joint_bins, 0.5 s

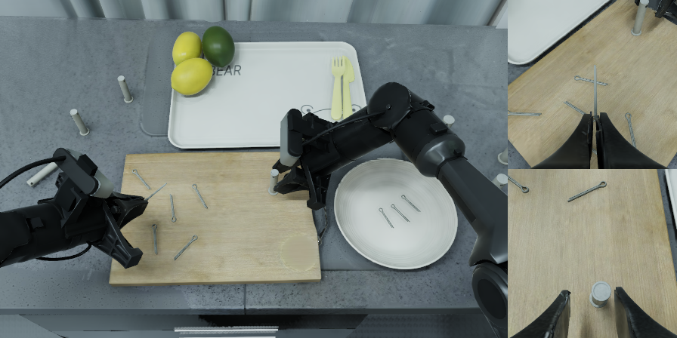R joints 21 113 -93 43 67 -88, 365 -19 73, -3 64 -77, 100 4 0, 29. L joints 1 63 -47 -45 49 66, 277 182 139, 54 -51 -67, -69 -72 -1, 2. Camera 5 11 705, 51 2 -86, 3 -100 -1

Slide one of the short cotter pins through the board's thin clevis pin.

131 130 130 129 123 127 77 128 128 128 128 128 128 0
